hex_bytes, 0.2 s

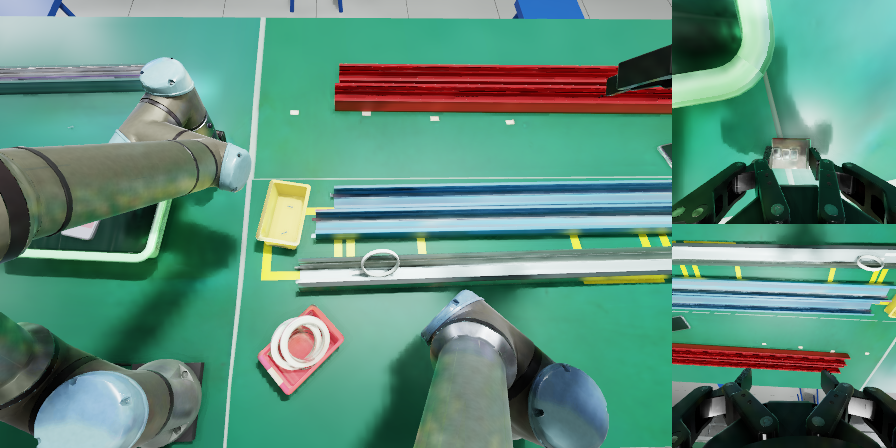R 385 307 310, 1 87 50, -100 4 -4, 88. L -281 736 433, 0 100 0, 21 0 98, 49. Camera 747, 2 93 38, 100 -2 0

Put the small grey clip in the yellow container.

8008008008008008000008017F77BD800800800E6C
